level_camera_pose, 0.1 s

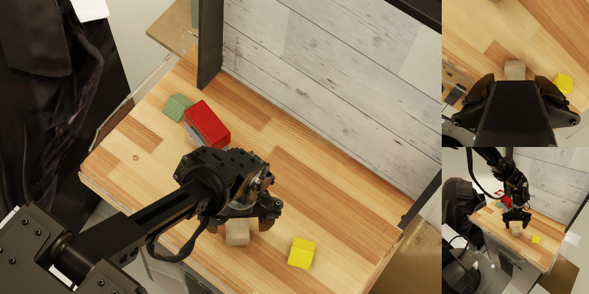R 21 794 258, 0 100 -1, 100 0 5, 55. Camera 849, 0 91 41, 100 0 0
R505698315500600499600500505055

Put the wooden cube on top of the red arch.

R505699314499600499600501503056
